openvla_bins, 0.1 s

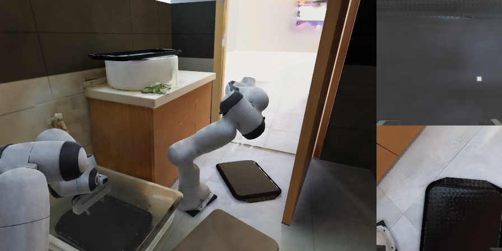R 319 -20 1410, -17 93 32, 94 6 32, 78. L -458 401 1083, 2 93 36, 45 -33 83, 59. Camera 864, 0 -93 -38

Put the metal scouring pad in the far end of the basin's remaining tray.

128 128 128 128 128 128 255 138 130 123 129 128 127 192
